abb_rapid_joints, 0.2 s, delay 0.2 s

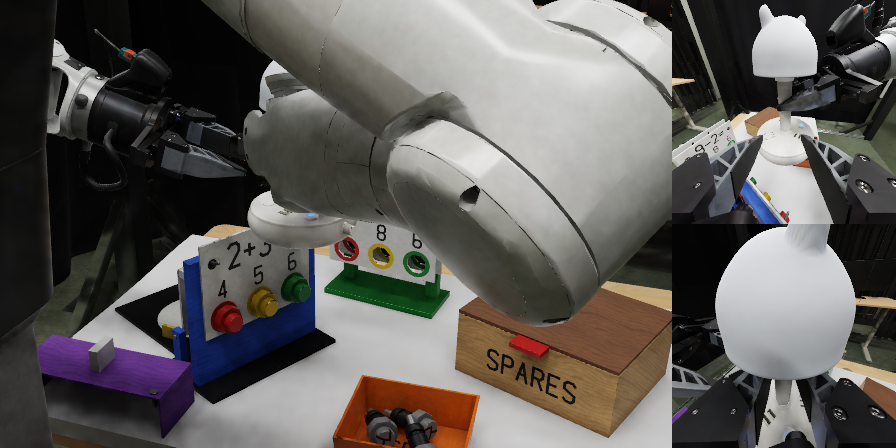R joints -133 -33 85 -137 39 6 -17, 347 -150 309, 85 40 -35, 42 -91 0, 22. L joints 26 -40 15 -107 -55 -8 -11, 338 -77 291, 17 -94 -31, -98 -18 0, 50. Camera -434 -465 611, 86 30 -42, 33 -94 0
T_ROB_R: MoveAbsJ [-133.2,-32.9,85.4,-136.9,39.4,6.4,-17.4], vmax, fine, tool0;
T_ROB_R: g_MoveTo 22.4;
T_ROB_L: MoveAbsJ [26.4,-40.3,14.6,-107.4,-55.0,-8.2,-10.6], vmax, fine, tool0;
T_ROB_L: g_MoveTo 49.9;

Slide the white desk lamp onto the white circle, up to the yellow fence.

T_ROB_R: MoveAbsJ [-133.3,-32.9,85.7,-137.1,39.2,6.2,-17.2], vmax, fine, tool0;
T_ROB_R: g_MoveTo 0.0;
T_ROB_L: MoveAbsJ [27.4,-46.0,14.3,-104.4,-55.2,-7.3,-8.1], vmax, fine, tool0;
T_ROB_L: g_MoveTo 50.2;
